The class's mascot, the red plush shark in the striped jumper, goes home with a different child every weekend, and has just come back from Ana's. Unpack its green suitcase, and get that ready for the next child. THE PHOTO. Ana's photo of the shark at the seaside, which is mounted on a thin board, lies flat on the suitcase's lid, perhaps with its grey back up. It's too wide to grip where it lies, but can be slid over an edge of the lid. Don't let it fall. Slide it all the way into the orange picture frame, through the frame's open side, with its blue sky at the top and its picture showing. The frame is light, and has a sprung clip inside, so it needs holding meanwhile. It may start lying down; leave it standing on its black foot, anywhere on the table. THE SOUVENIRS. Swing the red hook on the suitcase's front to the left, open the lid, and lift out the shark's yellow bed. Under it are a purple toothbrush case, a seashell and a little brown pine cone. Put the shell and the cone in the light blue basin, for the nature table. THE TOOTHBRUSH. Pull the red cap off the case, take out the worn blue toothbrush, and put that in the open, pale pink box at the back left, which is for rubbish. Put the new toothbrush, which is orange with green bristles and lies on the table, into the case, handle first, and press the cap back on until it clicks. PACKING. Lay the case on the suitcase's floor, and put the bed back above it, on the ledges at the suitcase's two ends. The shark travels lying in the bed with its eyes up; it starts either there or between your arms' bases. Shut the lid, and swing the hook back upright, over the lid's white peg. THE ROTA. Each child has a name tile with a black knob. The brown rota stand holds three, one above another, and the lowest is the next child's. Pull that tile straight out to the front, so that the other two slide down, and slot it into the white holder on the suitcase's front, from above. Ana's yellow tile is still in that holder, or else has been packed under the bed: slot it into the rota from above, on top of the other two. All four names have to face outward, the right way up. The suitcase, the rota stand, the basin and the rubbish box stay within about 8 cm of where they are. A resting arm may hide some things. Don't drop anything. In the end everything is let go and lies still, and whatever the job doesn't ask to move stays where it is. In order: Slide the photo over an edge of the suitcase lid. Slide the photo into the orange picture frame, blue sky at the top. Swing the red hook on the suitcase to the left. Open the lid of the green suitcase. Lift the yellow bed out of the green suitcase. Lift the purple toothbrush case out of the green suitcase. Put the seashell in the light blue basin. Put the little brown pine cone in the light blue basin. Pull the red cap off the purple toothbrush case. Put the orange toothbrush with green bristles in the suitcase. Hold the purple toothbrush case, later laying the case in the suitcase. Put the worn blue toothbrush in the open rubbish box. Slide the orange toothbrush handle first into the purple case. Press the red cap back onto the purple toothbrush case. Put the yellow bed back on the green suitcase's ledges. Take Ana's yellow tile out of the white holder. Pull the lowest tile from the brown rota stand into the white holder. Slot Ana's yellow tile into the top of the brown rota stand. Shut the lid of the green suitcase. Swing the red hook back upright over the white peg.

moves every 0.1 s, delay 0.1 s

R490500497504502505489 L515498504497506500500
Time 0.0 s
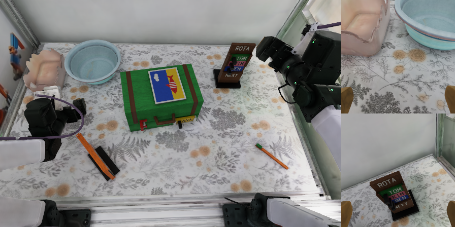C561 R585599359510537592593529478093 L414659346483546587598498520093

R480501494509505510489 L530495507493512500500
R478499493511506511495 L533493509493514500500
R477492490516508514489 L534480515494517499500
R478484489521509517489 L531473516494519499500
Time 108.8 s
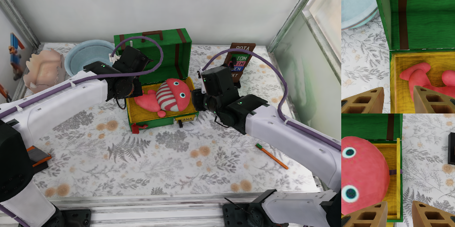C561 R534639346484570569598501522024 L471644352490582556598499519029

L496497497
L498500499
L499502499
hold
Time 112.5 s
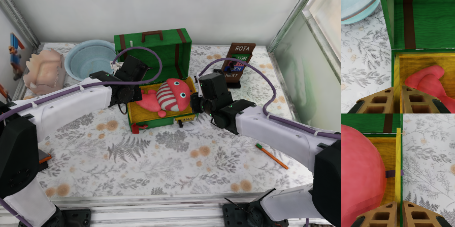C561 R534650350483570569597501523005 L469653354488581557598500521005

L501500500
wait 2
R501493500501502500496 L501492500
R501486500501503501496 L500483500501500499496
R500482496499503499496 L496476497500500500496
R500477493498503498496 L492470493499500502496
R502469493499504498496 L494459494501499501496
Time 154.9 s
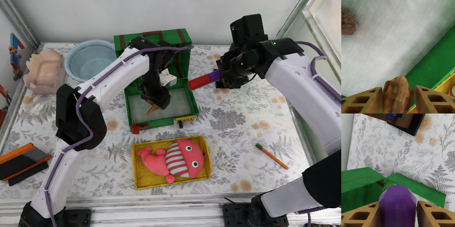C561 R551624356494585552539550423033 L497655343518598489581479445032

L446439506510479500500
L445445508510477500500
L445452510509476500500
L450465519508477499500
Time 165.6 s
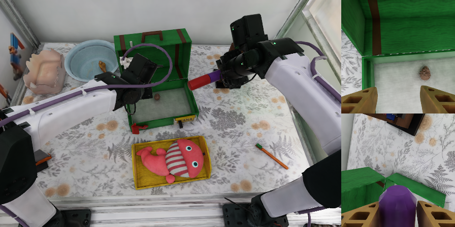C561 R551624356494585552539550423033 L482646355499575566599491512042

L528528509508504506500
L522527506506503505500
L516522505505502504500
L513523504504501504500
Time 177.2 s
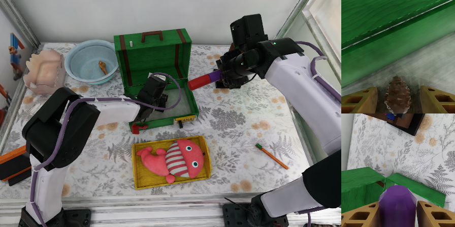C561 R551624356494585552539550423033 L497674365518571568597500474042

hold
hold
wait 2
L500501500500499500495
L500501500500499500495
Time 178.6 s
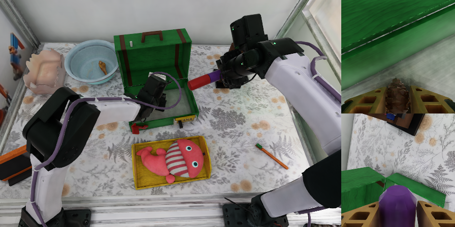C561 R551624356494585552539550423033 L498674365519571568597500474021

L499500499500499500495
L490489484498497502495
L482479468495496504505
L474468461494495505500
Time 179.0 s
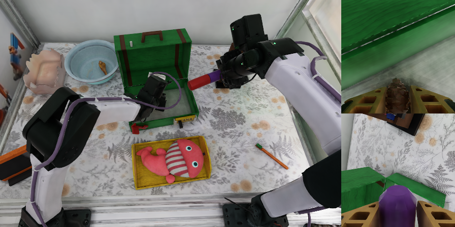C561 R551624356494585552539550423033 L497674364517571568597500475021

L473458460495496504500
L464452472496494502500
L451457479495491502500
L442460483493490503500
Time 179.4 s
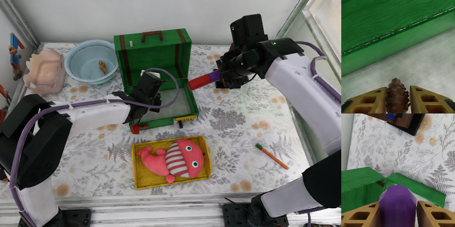C561 R551624356494585552539550423033 L491661357514573567598500480021

L435461487493489503500
L435462487493489503500
L439461487493491502500
L446467491494492502500
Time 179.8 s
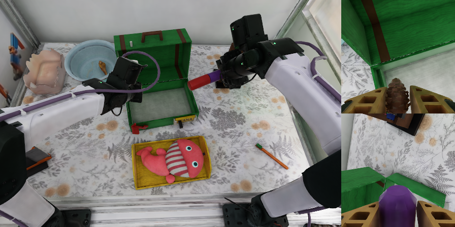C561 R551624356494585552539550423033 L472648356505575566600500493021

L452471497494494502500
L462477499495496502500
L466483504494497502500
L468487509494497501500
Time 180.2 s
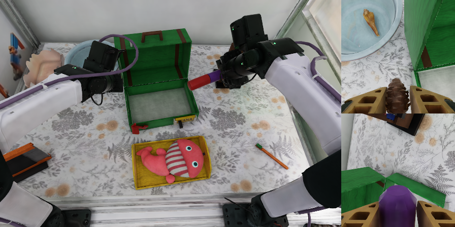C561 R551624356494585552539550423033 L456641359495577563600502505021

L468492515494497501500
L470502519492497502500
L473511521490498502500
L476511522491498502500
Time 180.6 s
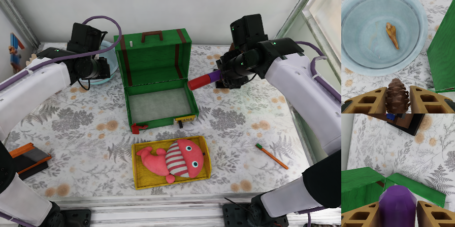C561 R551624356494585552539550423033 L445636368489578562599502514021

L478511524492499501500
L481512525493499501500
L483514527493499501500
L490513515493501501500
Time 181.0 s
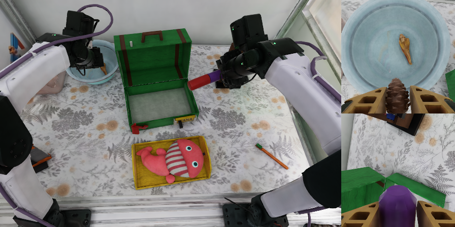C561 R551624356494585552539550423033 L437639379484579559598503521021

L491516515493501501500
L491519517493501501500
L488522526495501500500
L490521516494501500500
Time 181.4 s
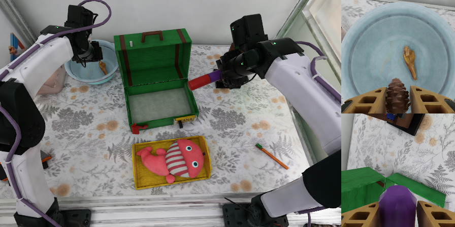C561 R551624356494585552539550423033 L433642389482580558597504524021

L490522515495502500500
L492519520498502499500
L492519529501502499500
L493519523
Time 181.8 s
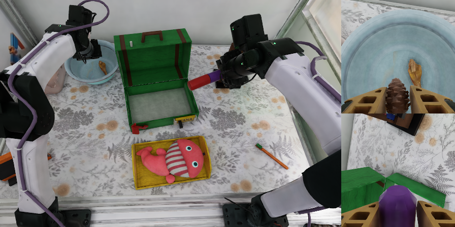C561 R551624356494585552539550423033 L429648397480580557596505527021

L493525521501502499500
L495528521503503499500
L496528522504503499500
L498530515502503499500
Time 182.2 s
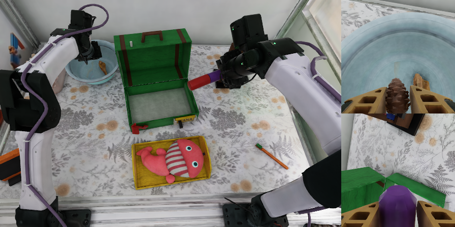C561 R551624356494585552539550423033 L426657403479580557596504528021

L499527507500503499500
L501522501500504499500
L502522498499504499500
L501526494497504499500
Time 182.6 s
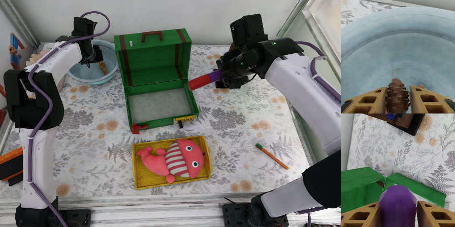C561 R551624356494585552539550423033 L425664406479579558596504529021

L501522494496503499500
L501521495496503500500
L501522494496503500500
L501522493496503500500
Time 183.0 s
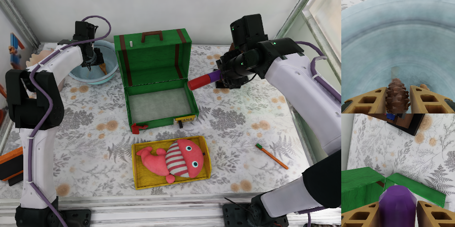C561 R551624356494585552539550423033 L425667406480579558596504529021

L501523493496503500500
L501523495496503500500
L501522495497503500500
L501520495496503500500
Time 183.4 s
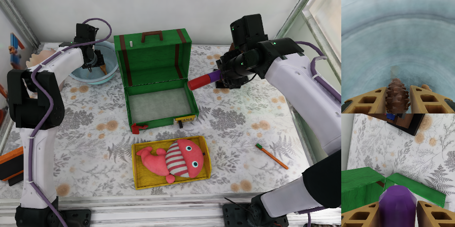C561 R551624356494585552539550423033 L425669406480579558596504529021

L501519493496503500500
L501519493495503500500
L501519492495503500500
L501518492495503500500
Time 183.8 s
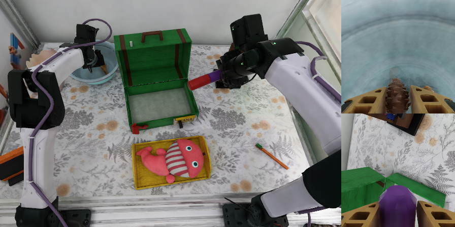C561 R551624356494585552539550423033 L425669406480578559596503529021

L501518492495503500500
L501517491495502500500
L502516491494502500500
L503516490494502500500
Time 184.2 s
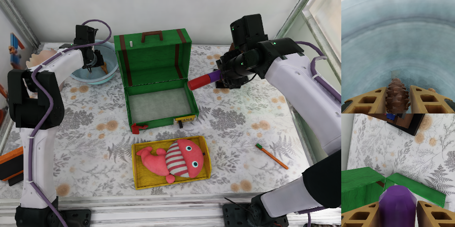C561 R551624356494585552539550423033 L424670407479577560596504528021

L503516490493502500500
L503515490494502500500
R488498492499496501490 L503510491493502500514
R475496483499492501490 L502505492492502500512
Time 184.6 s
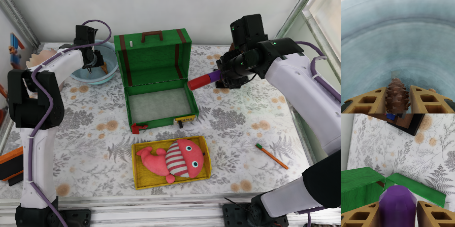C561 R551624356494585552539550423033 L424670407479577561596504528023

R473495481499492501490 L503503492492501499508
R468496478498490501490 L503501496495501499500
R468499477498490500490 L503485505
R476501480497492499490 L502485506503500500500
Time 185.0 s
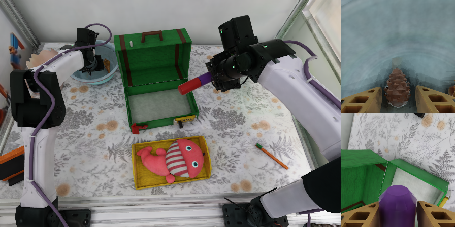C561 R541623353487585552546551427033 L424675404481582554596506526033

R473501481498491500490 L503473507505500499500
R471501482498491500490 L503461508506499499500
R475501485498492500490 L502459508506499499500
R470501483499491500490 L503446501504500499500
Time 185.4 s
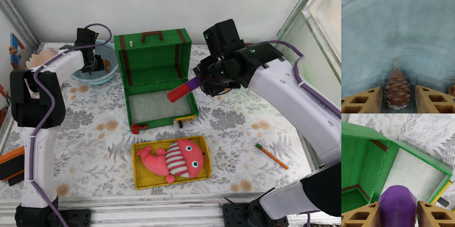C561 R530623348482585549553551432033 L424675403481582553596506526033

R468501484499491500490 L504433496503500500500
R473501487499492499490 L504430496504500500500
R485502493499496499490 L506416502510501499500
R496502500 L505417509514501498500
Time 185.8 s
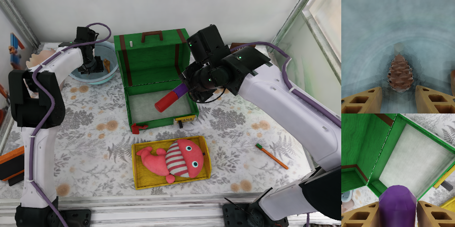C561 R520623342476585547560551439033 L424674399481587546597508524033

R501502503 L505420514516501498500
R501502503 L505428514515500499500
R502504504 L507422514517501499500
R502504504 L507425513517501499500
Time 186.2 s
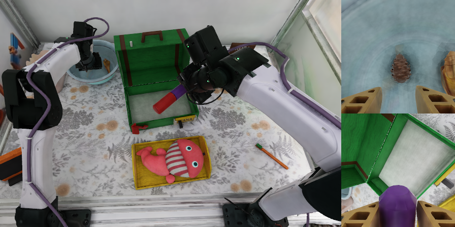C561 R520623341475585546561551439033 L425669399482586548597507523033

R502504504 L507426514517500499500
R503505504500502498490 L509416514519501498500
R503505504 L507424513518501498500
R503505504 L506429513517501498500
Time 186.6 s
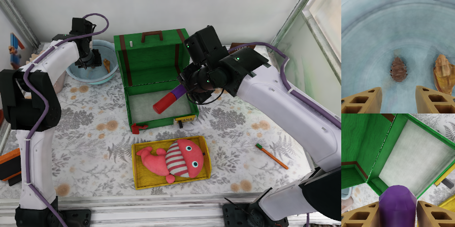C561 R520623341475585546561551439033 L426663400483584551597506522033

R503505504 L505434512516500498500
R503504504 L510431501517502498500
R503502503 L515425490518504498500
R502500502 L515423493519503498500
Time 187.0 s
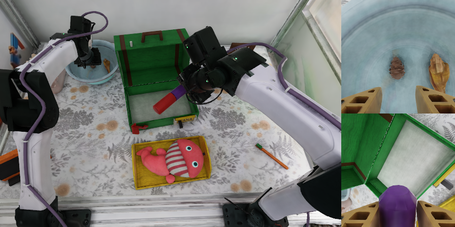C561 R520624342476586546561550438033 L427661397485584551598505521033

R501500502 L512422508521502497500
L507430518521500497500
L509434505519502497500
L509438500517502498500
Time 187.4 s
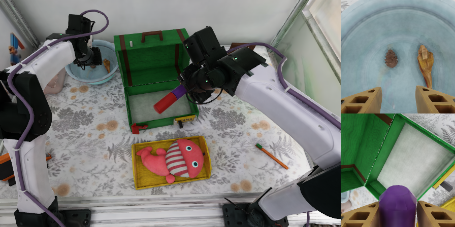C561 R520625342478586547561550438033 L430655394487582556598503518033

L513429490519503497506
L513426500521503497506
L516424494522504496500
L513429503521503496500
